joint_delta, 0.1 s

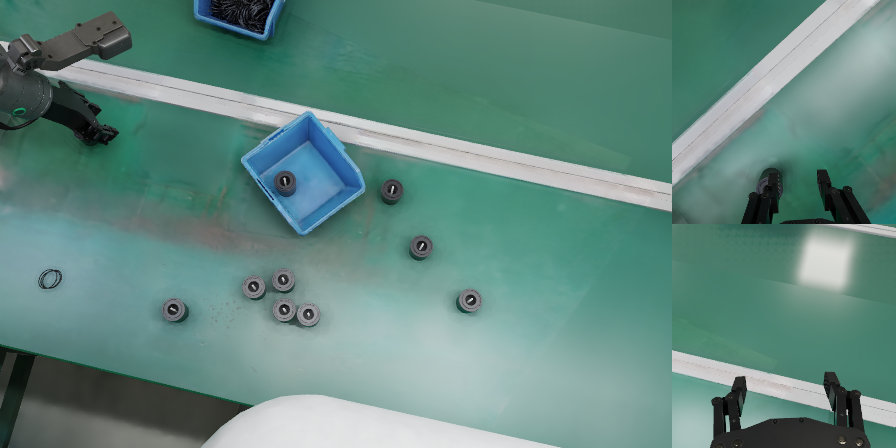R joints -7 18 22 -115 -10 54 48, 460 -339 206, 77 19 -60, 26 -96 3, 72. L joints -72 76 101 -82 -53 36 -34, 414 436 76, 22 -18 -96, -63 -78 0, 36. Camera 126 45 903, 25 5 -97, 21 -98 0

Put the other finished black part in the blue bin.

L504496505535510479478499
